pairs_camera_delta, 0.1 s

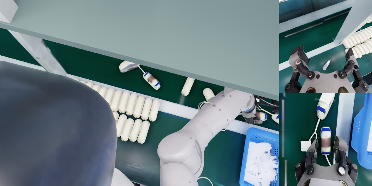R 478 93 955, 63 37 69, -19 93 -32, 52. L -470 -125 802, 51 -46 73, 79 58 -19, 121. Camera 961, 0 -29 -96

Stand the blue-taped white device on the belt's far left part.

R: position x=-3 y=-2 z=+2 rotation rx=+0.4 ry=-0.4 rz=+0.2 grip=-1
